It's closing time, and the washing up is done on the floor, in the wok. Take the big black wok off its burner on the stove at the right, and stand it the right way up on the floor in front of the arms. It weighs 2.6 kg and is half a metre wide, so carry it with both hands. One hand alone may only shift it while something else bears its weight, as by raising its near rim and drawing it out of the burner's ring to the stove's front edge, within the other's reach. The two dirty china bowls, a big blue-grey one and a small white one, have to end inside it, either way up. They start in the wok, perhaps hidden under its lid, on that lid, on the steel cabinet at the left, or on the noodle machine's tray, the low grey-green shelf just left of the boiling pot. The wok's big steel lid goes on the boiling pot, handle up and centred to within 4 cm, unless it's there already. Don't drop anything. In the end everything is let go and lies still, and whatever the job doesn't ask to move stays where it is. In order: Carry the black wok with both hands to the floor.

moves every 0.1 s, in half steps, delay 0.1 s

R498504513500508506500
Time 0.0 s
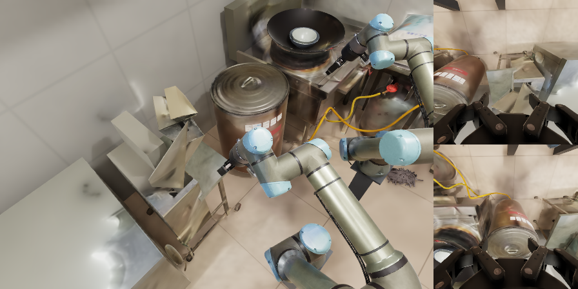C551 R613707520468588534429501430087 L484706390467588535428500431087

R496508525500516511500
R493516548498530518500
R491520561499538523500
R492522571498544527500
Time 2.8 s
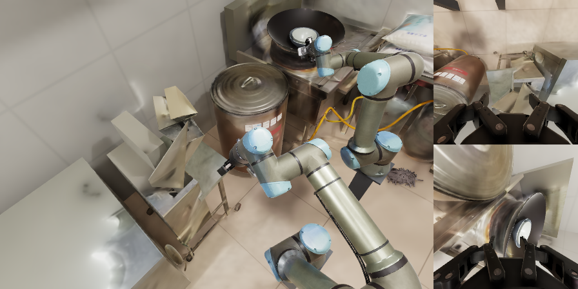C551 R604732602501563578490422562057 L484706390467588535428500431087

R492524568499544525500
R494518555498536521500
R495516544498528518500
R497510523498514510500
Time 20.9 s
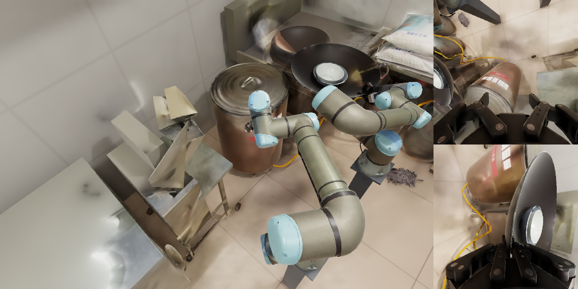C551 R671769538462563568469422555010 L522725459507588547419532451087

R564496533497460497490 L571536634506512480500
R564496544499456499490 L571536634506512480500
R564496550497454497490 L571534634505514482500
R562496560497452497490 L573534632505512482495
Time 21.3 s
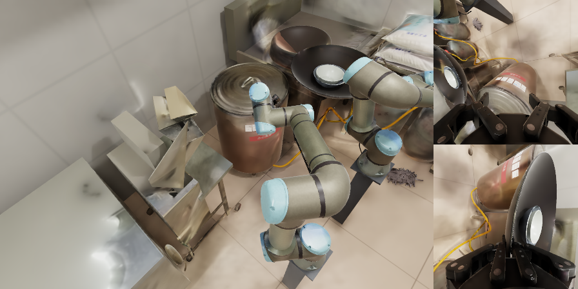C551 R683768545447564555455424546010 L534731483521585549420543459087

R562496565499450496490 L573536632505512482495
R559498574500448497490 L573536632506512480482
R554498578499448496490 L570536632505514482487
R547498585497448497490 L571536634505514482477
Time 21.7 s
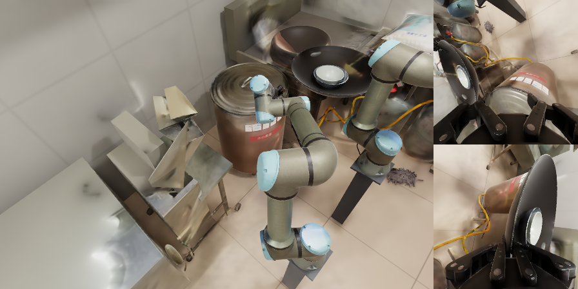C551 R694767557434566536442425530011 L547737507534580549423554466075

R541496587497448497490 L573536632506512483490
R533496593500446497490 L573536632505512482488
R527496596500446497490 L571536631505512482500
R516498598500446497490 L571538634505514482500
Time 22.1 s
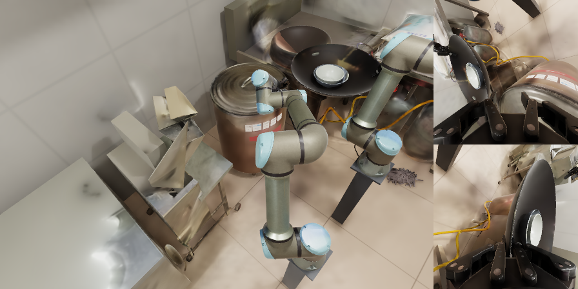C551 R701766573427567513434426511011 L560744530547574549427563475057

R510498598500448497490 L571538631505512482500
R500500596500450497490 L570536629506512483500
R495500593500450497490 L569536625505512482500
R492502579500458497490 L558532602503510486500
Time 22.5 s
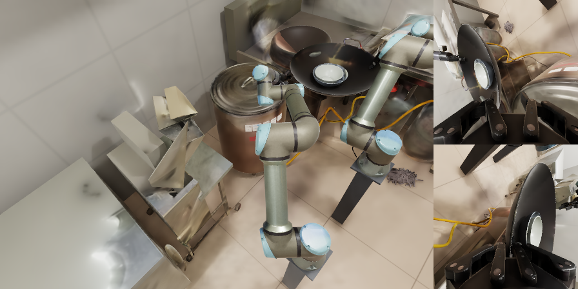C551 R702765591428568489433427489011 L573750554558566547433572482056

R493500565501466499490 L547526582502508487500
R496502531500482500490 L526516542500504494500
R500502514500492500490 L511508520
L500504500
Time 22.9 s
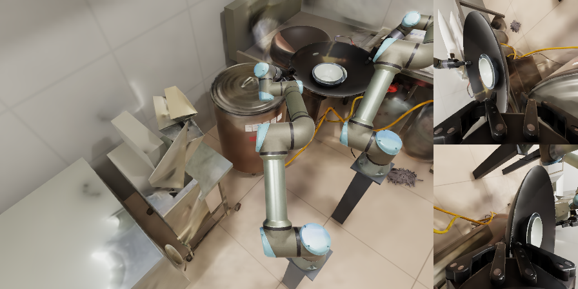C551 R701765601431569476436427476011 L580754567565561545437576486056

hold
hold
hold
L514512512500498503500
L526524525501498507500
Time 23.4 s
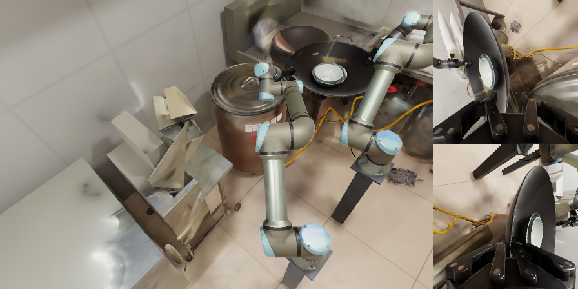C551 R701765601432569476436427476011 L580754567564562545437576486056

L541534535501496507500
L544536538500498506500
L543538534
L539538532
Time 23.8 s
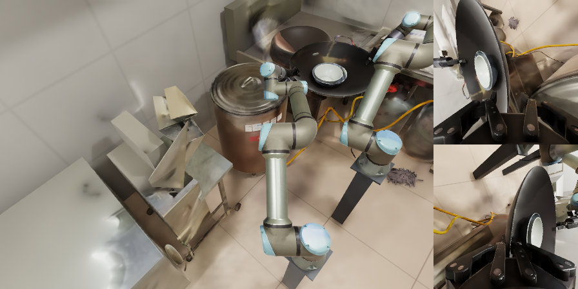C551 R701765601432569476435427476011 L587759573561564547434574486056

L535538525
L533534526
L521522516500498500460
L510508507501498501460
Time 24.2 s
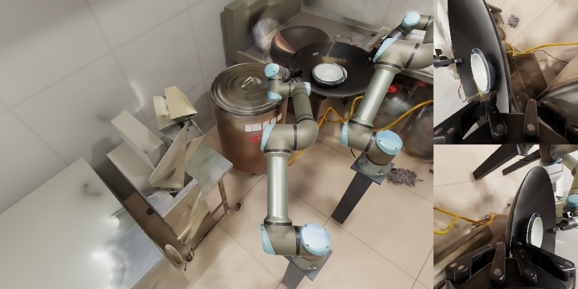C551 R701765601432569476435427476011 L593766578561564546434574485056

L501500499500500500460
L501492499500500500463
L499494501500500500478
L497502500500500500486
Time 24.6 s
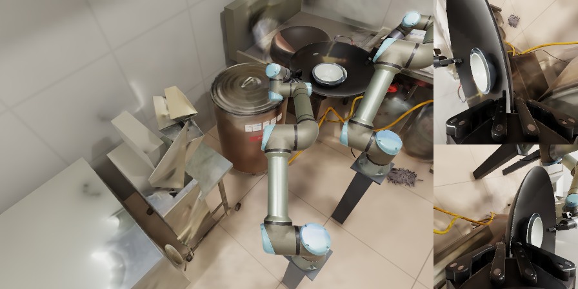C551 R701765601432569476435427476011 L594766578561564547434574485012

L496502501500500500490
L496502501500500500490
L496502501500500500490
L494502500
L494502500
L496502501
L496502501
R499494501 L494500500
R499490501 L494498500
R499486501 L493494498
